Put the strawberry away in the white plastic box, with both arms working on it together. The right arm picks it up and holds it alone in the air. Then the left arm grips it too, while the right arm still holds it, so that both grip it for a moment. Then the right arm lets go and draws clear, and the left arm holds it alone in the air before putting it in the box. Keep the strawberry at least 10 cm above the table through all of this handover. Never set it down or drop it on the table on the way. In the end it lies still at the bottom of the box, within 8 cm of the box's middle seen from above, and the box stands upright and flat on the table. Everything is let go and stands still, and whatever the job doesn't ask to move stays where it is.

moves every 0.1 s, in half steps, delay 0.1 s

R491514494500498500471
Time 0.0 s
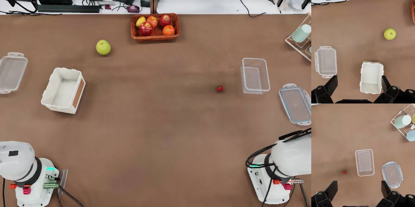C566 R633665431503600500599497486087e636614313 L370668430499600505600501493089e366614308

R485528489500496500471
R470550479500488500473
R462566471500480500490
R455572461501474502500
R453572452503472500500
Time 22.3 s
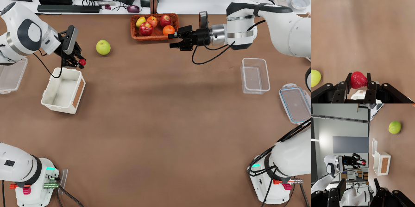C566 R515698415401516496516599502060e626621330 L414721397540591498489502401033e366611290

R506494491 L400534457504500544490
R504494495 L402536457506502543490
R502496496 L402538457506502543490
L405542457506502543490
L406544459506502543490
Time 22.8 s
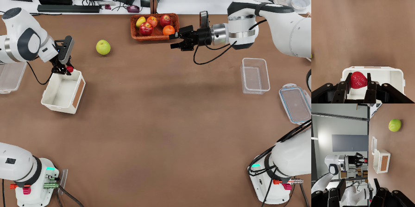C566 R516697414402517494517599502060e626620329 L397730392516599497486500401033e366611287

L432528468505500531490
L442528471506500523490
L445526475507500517490
L444530477506498515490
L455520478507498513490
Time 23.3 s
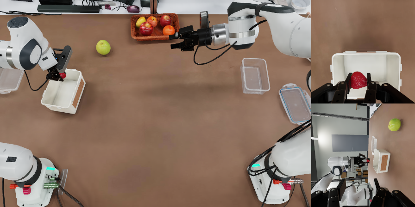C566 R516698414402517494517599501060e626620329 L387737389504600498484499401033e367610286

L464520481504498509490
L471520484506498508490
L475520486505500506490
L476522488503500508490
L476520488503500508490
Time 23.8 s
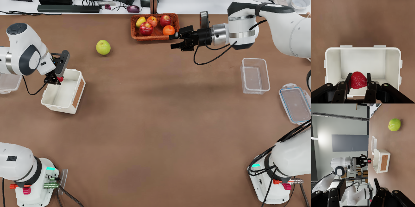C566 R516698414402517494517599501060e626620329 L384741387503600499486499401033e367610286

L477520492503502508490
L475522493503502508490
L476524495503502508490
L479518495502502506490
L482514496502502506490
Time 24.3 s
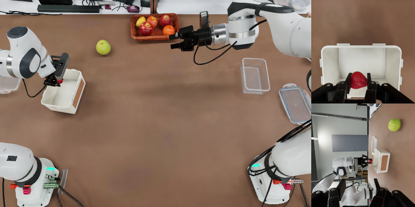C566 R516698414402517494517599501060e626620329 L383744386502600499486499401033e367611287

L484508495502502506490
L485504496504502505490
L485504496504502505490
L485504496504502505490
L486502495
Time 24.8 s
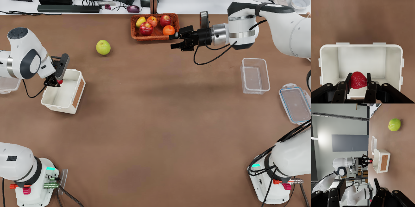C566 R516698414402517494517599501060e626620329 L382745387502600499485500401033e367611288

L491500494
L495498496
L498496497
L500494497
L500494497
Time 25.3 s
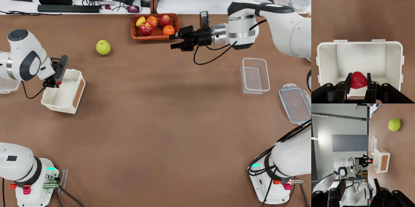C566 R516698414402517494517599501060e626620329 L381746386500600500484500401033e367611287

L500494497
L500494497
L500496497
hold
hold
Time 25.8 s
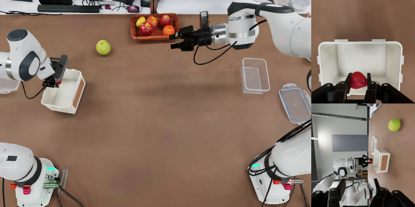C566 R516698414402517494517599501060e626620329 L381745386500600501485501401033e367611287

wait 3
L503528500
L502554503
L504578505
L504598509
L505606511
